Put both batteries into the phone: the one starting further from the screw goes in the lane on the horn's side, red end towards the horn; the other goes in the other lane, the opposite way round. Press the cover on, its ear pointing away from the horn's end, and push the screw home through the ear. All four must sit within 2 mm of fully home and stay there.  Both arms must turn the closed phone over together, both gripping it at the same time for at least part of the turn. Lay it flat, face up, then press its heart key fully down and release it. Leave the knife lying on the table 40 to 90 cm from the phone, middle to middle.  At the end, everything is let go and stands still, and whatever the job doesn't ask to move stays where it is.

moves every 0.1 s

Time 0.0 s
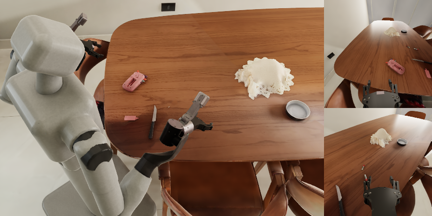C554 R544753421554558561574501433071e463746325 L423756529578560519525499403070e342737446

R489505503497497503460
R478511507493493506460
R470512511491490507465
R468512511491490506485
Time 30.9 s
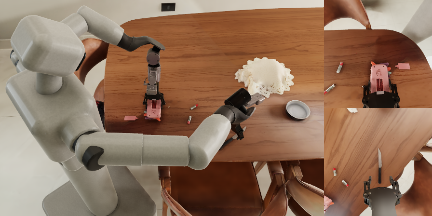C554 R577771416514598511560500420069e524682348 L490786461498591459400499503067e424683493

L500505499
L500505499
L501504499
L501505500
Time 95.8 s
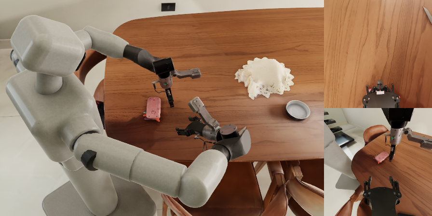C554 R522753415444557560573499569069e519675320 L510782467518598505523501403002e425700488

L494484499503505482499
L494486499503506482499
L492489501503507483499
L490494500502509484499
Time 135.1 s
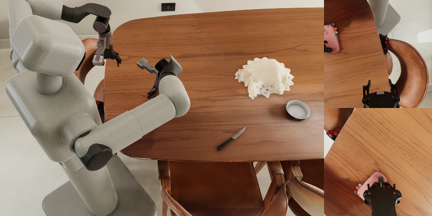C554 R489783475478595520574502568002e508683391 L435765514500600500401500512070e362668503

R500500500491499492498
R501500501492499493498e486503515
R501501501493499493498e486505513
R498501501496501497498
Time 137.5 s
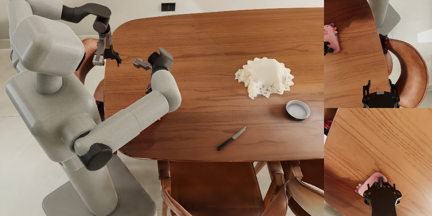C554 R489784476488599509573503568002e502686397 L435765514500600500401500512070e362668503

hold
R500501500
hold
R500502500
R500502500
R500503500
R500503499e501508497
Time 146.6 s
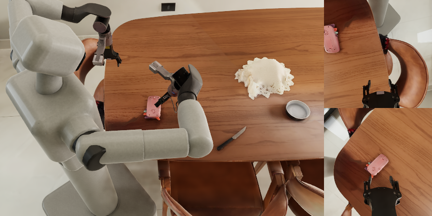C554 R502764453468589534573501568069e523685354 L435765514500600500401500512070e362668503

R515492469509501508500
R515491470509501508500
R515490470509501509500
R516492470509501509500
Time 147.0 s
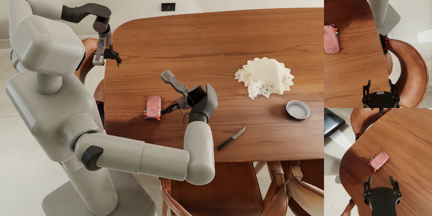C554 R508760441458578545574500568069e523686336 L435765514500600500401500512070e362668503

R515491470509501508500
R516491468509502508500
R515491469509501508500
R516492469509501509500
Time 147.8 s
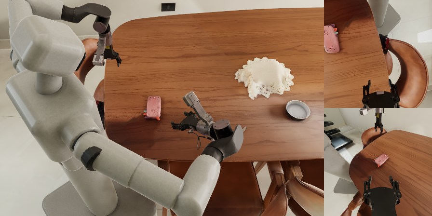C554 R518752421445555563575499566069e517688315 L435765514500600500401500512070e362668503

R507498487503501504500
R507498488502500503500
R505498491503500502500
R505499493502501502500
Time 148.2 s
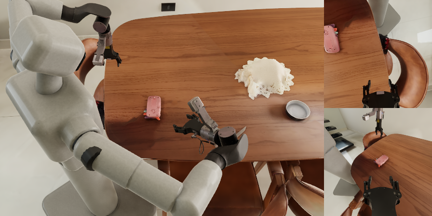C554 R520750417443550565575500566069e516688313 L435765514500600500401500512070e362668503

R504500493502501502500
R504499493
R504499492502500502500
R503499495
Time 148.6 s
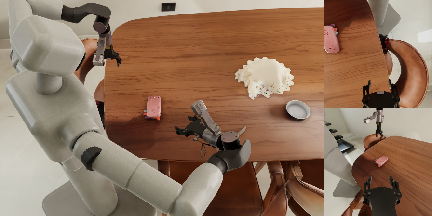C554 R521749414442547567575500566069e515688312 L435765514500600500401500512070e362668503

R502502497
hold
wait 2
L503500500e503499501
L511500501502499501500e513498503
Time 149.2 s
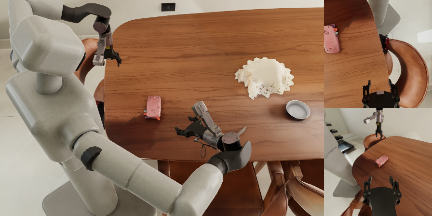C554 R522750414442547567575500566069e515688312 L436765514499600501401499511070e364668504

L522502501505499502500e527496506
L533504497507499502500e540495507
L544507490508498502500e552496505
L552510481508499502500e562500502
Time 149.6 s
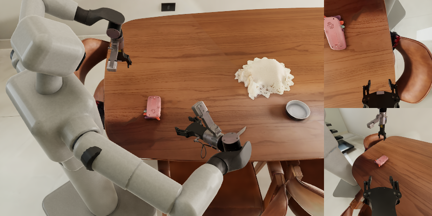C554 R522750414442547567575500566069e515688312 L450767512496599511400496507070e381667505

L558514470507500501500e568505497
L561517458506500499500e570509491
L559519446505500498500e570514484
L554520436504500498500e566518478
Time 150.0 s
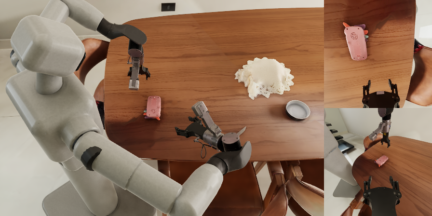C554 R522750414442547567575500566069e515688312 L474773495498598520400497505070e407670501

L547520431502500498500e561521474
L538518431501500498500e551520472
L528514438e541518474
L519511449499500499500e529514478
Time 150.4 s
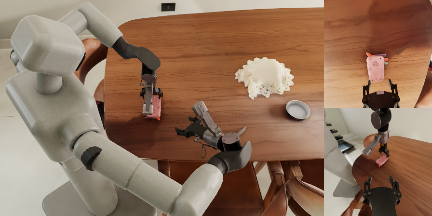C554 R522750414442547567575500566069e515688312 L488779469500598521400499504070e426677492

L510506469e516508487
L505502488e506504495
L502501497
hold
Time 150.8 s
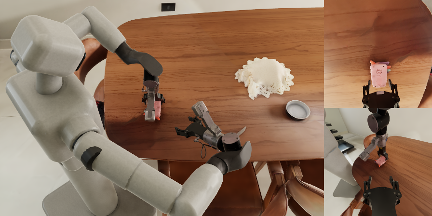C554 R522750414442547567575500566069e515688312 L489780464500598521400499504070e430680489

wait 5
L500502500
L500504500
L500505500
L500506501
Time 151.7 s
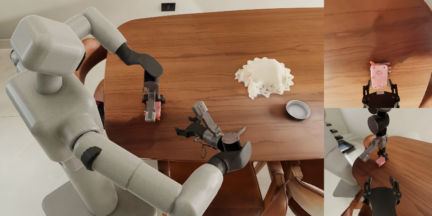C554 R522750414442547567575500566069e515688312 L490782464500598521400499504070e430680488

L500506501e504494497
L500506500e504493496
L501504503
L500504502
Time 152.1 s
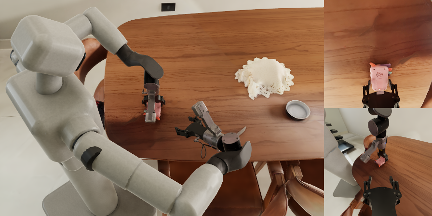C554 R522750414442547567575500566069e515688312 L490784464500598521400500504070e431679487

L500505500
L500506500
L500506500
L499506500
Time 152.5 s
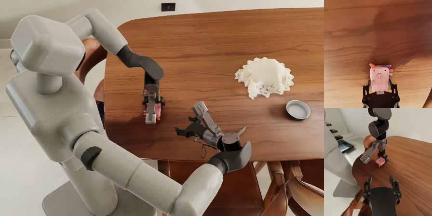C554 R522750414442547567575500566069e515688312 L490786464500598521400500503070e432681487

L499506500
L499506500
L500506500
L500505500
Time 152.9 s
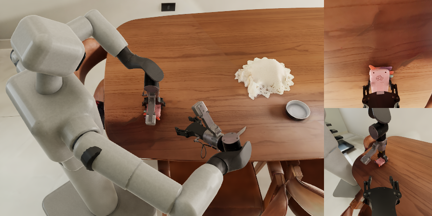C554 R522750414442547567575500566069e515688312 L490788464500598521400499503070e432682487

L500503500e502497498
hold
hold
hold
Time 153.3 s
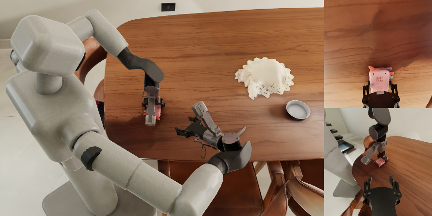C554 R522750414442547567575500566069e515688312 L489789464500598521400499504070e432681486

hold
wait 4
L500500500500500499487
L500500500500500499487
L499500500500500500491
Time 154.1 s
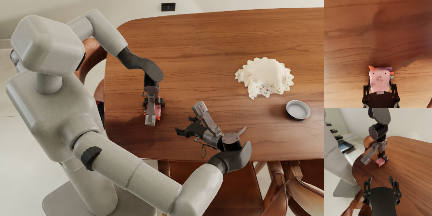C554 R522750414442547567575500566069e515688312 L490789464501598521400500504067e432681486

L499500500500500500491
L500500500500500500491
L500485500
L500469500
L502455497496496499490
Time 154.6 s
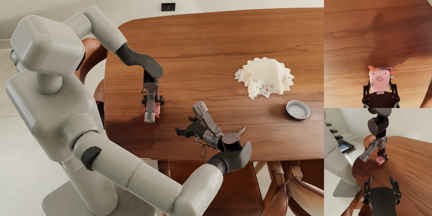C554 R522750414442547567575500566069e515688312 L489781464500598520400499503067e431677488

L503449494492493499490
L504457493488491498490
L504467491485490498490e483485512
L501474489484489498490e482489511
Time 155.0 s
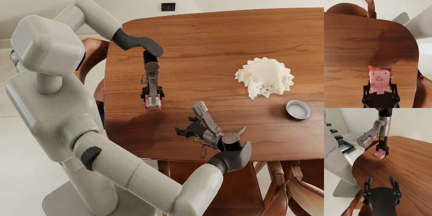C554 R522750414442547567575500566069e515688312 L489766459499600501401499489067e424670493

L504473492486489497490
L503474491485488496490
L503474490485488496490
L502475489485489495490
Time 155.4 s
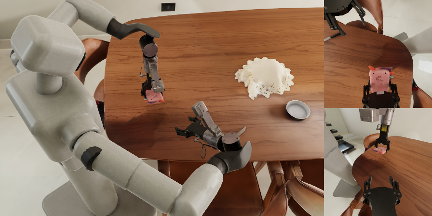C554 R522750414442547567575500566069e515688312 L490755455505598480404500473067e415670498

L502476489485489494490
L501476489485488494490
L501476489485488494490e473505511
L501475489485489493490e472506510
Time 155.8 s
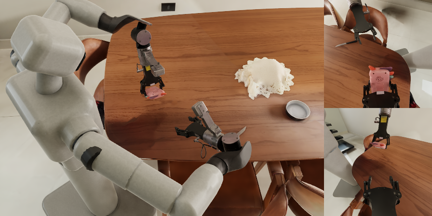C554 R522750414442547567575500566069e515688312 L491745450518590461410500457067e405673503

L501475491486489493490
L501475490486489492490
L500476489487489492490
L500478490489490492490
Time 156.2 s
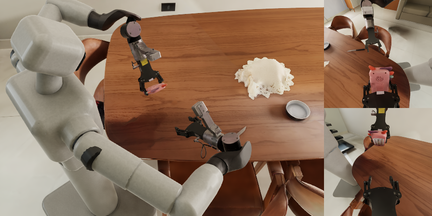C554 R522750414442547567575500566069e515688312 L491735446535579449418500443067e394677506

L500480491490491492490
L499489495494495496490
L499497498
hold
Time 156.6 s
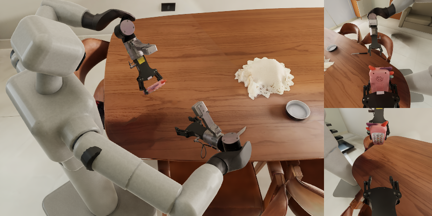C554 R522750414442547567575500566069e515689313 L491731445542573447421500438067e389679506

hold
R494499506502499502500e501504504
R478496521509496508500e504514514
R459491539518493516500e506529526
R446489549525494522500e502543535
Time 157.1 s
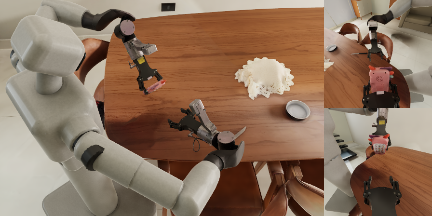C554 R511746425433524570572497570069e516696319 L491731445542573447421500438067e389679506

R444487551529497526500e495554538
R451488544528502528500e486558536
R463490536525506527500e478555530
R475494525519508522500e477545523
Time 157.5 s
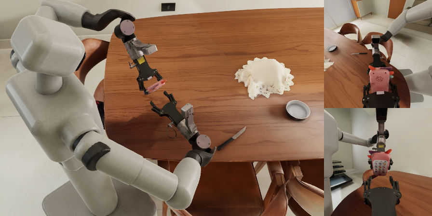C554 R495739442437471572576497565069e511716331 L491731445542573446421500438067e389679506

R486498514511507514500e482529513
R494500505504503506500e492512505
hold
hold
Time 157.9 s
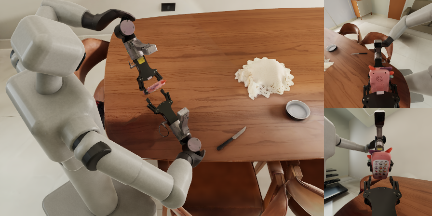C554 R492739444443461572579500562069e508722334 L491731445542573446421500438067e389680506

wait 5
R499499502
R497498504
R495497505
R494496505
R494496505
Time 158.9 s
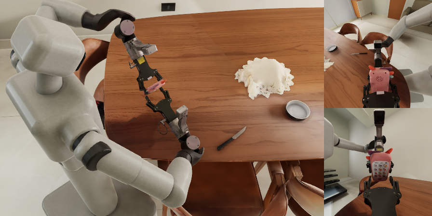C554 R491738446443461572579500561069e508722335 L491731445542573446421500438067e389680506

R494497506
R494497505
R494496505
R495497504
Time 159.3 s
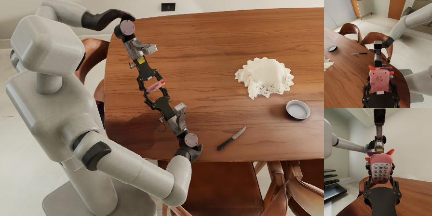C554 R489737448443461572579500561069e508722336 L491731445542573446421500438067e389680506

R496498504
R495498505
R495497505
R496498503
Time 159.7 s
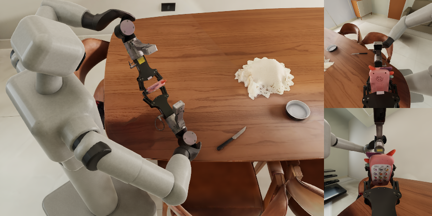C554 R488736450443461572579500561069e508722336 L491731445542573447421500438067e389680506

hold
hold
hold
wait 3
R500500500500500500487
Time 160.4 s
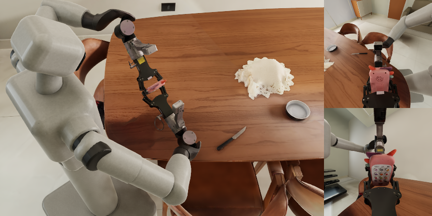C554 R487736450443461572579500562068e508722336 L491731445542573447421500438067e388680506

R500500500500500500487
R500500500500500500491
R500500500500500500491
R500500500500500500491
R501501499494500495490 L499499500494500495490
R501502498488500490490 L499499501488500490490
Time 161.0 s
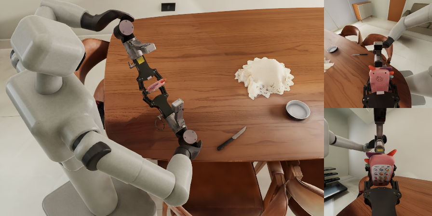C554 R488736450442468574579499562066e510719334 L491731445545568443421501438067e386681506

R502501497486500489490 L499498501485500488490
R502501497486500489490 L498498500485500488490
R501500497485500488490 L498499501485500489490
R502500497485500488490 L499499501485500489490
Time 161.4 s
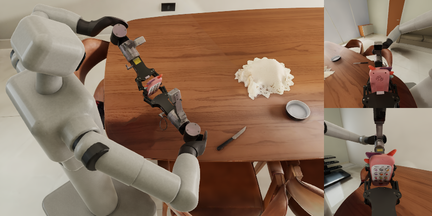C554 R488737449438495579579500562066e515708327 L491731445555546430421501438067e377688506

R502499497486500489490 L499499501485500488490
R501499498486500489490 L498499501485500488490
R501499498486500489490 L498500501485500489490
R502499498486500488490 L499500501485500489490
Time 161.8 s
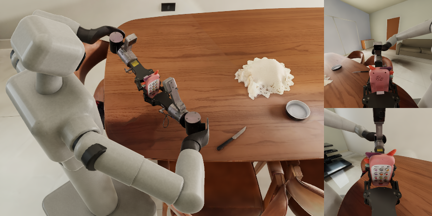C554 R489738448440521577579500562066e517699323 L490730446561520423421501438067e374694504

R502498497486499488490 L499500501485500489490
R502498497486499488490 L499500501485500489490
R502498498486500488490 L499501500485500488490
R501498497486500488490 L499502500486500488490
